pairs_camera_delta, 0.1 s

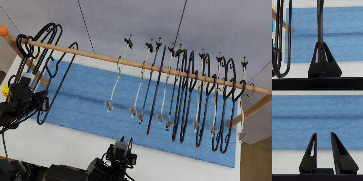R -36 192 830, 22 -65 73, 97 22 -10, 28. L -334 8 792, 18 -37 91, 97 24 -10, 4. Camera 982, 0 -42 -91

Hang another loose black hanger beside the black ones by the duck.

R: position x=+50 y=+0 z=-30 rotation rx=-0.1 ry=-0.1 rz=+0.4 grip=-1 | L: position x=-38 y=-26 z=-34 rotation rx=+1.3 ry=+0.2 rz=-1.6 grip=-4
